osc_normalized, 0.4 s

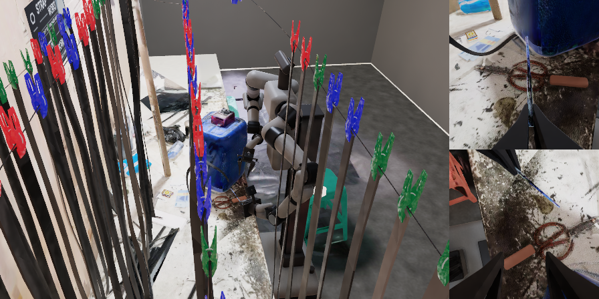R 165 49 189, 26 53 -81, 96 -21 17, 39. L 189 182 118, 49 -80 -34, -87 -49 -8, 4. Camera 381 1594 1405, -6 -82 -56, -100 8 0

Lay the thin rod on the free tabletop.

[0.009, 0.116, -0.249, 0.241, 0.194, -0.297, 0.08, 0.045, 0.102, -0.080, 0.076, 0.024, -0.021, 1.00]
